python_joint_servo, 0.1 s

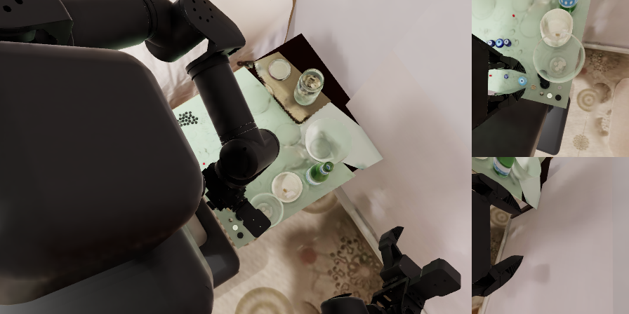R joints 9 -9 -17 -115 10 45 40, 469 -337 159, 78 22 -59, 27 -96 0, 94. L joints -55 11 -104 -97 103 69 54, 161 -18 30, 0 0 -100, -98 -19 0, 36. Camera 137 -102 986, 10 17 -98, 85 -52 0
right.servo_j([0.163, -0.150, -0.295, -2.010, 0.177, 0.780, 0.706])
right.gripper.move(0.094)
left.servo_j([-0.957, 0.195, -1.822, -1.701, 1.791, 1.200, 0.944])
left.gripper.move(0.036)

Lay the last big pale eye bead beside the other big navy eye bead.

left.servo_j([-0.955, 0.194, -1.825, -1.698, 1.789, 1.200, 0.943])
left.gripper.move(0.037)
